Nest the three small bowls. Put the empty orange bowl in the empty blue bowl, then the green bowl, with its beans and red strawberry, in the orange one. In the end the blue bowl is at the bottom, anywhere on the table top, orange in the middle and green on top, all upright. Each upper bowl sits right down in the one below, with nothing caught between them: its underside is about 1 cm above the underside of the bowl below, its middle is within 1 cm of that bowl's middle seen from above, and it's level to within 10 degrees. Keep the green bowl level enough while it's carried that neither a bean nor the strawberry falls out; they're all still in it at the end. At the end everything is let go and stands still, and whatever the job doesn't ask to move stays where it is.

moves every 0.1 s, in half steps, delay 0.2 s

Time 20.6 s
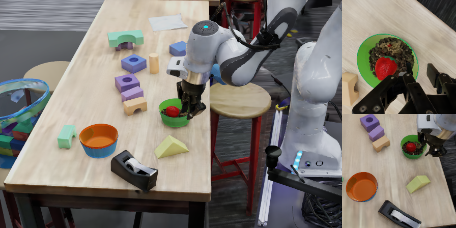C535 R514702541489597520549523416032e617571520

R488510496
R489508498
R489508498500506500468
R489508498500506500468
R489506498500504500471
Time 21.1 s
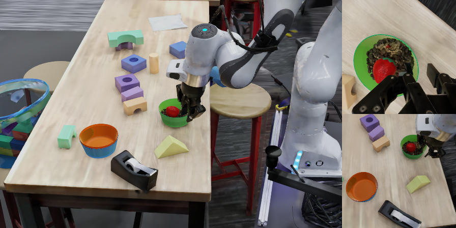C535 R514704541489597520549523416031e614571520

R489504498500502500480
R492502499500502500490
R496502501
hold
hold
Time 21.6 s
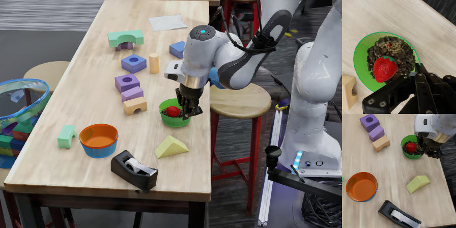C535 R512705541489597520548523415002e612571520

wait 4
R503484500
R503468500
R502430499500498500498
R500392497500496500498
R480366482498480501498
R464354466496464501498
R447386452496456501498
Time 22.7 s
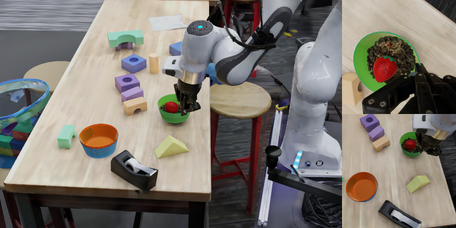C535 R511701541490597522547524415002e614571520

R436424444494456499498
R434458444495458496498
R428482443493460493498
R419492444493460493498
R415494445493460493498
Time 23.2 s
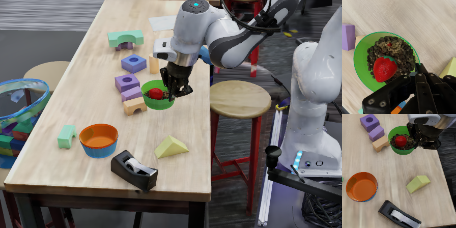C535 R500682535482596520565527429002e619572521

R408494445494460495498
R404494443493458497498
R404494443493460497498
R404494443493460497498
R403492441493460497498
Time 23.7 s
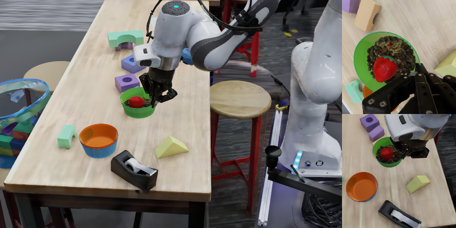C535 R485682526481597516580525445002e605571523

R404492443493460500498
R408492445493464500498
R418494453493470500498
R430492459494476499498
R440492464494480499498
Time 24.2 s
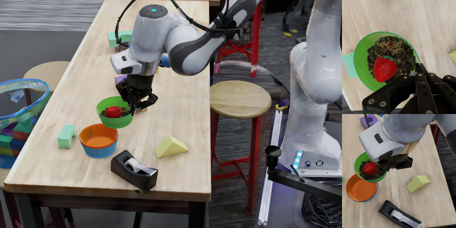C535 R470683517479597511590524463002e591572523

R451490466494482499498
R469488473494486499498
R477492477494490499498
R485494482494492499498
R486498480494494499498
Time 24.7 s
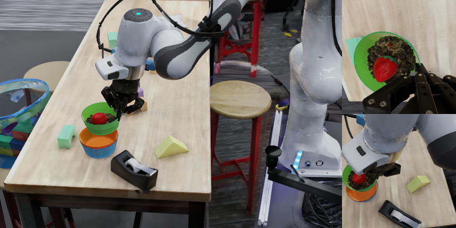C535 R461684513478597509593523471002e582574522

R486500480496494501498
R486500480496494501498
R486500480496494501498
R487496482496494501498
R490490485497494502498
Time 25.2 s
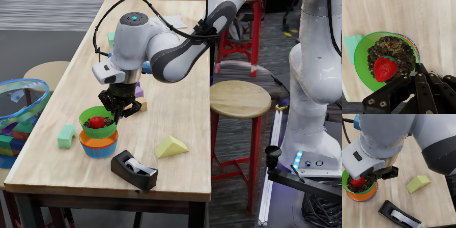C535 R459687512479597509593522472002e579575522

R492486486495496503498
R494484487495496503498
R494482487497496502498
R496484488497496502498
R498484490
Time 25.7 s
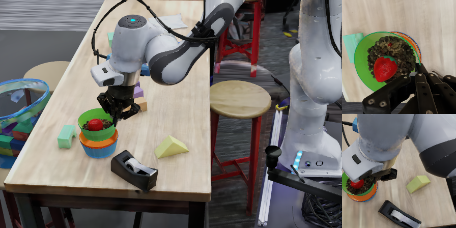C535 R458688511479597508593522472002e578576522

R500488493
R502492499
R504494502
R505496504
R506498501
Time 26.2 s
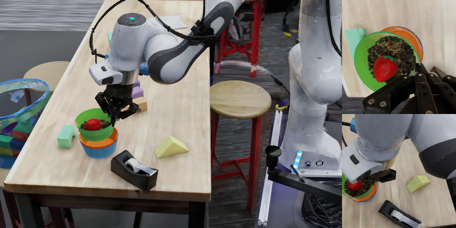C535 R457687510478597507594523473002e578576522

R507500500
R507500500
R507502500
R508502501
R507502503
R506502501
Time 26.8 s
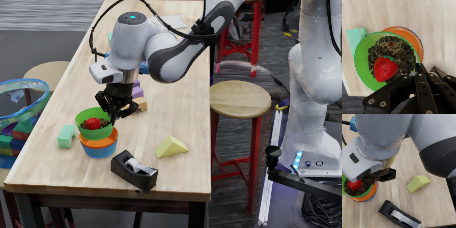C535 R457686510478597506594523474002e578576522

hold
hold
hold
hold
hold
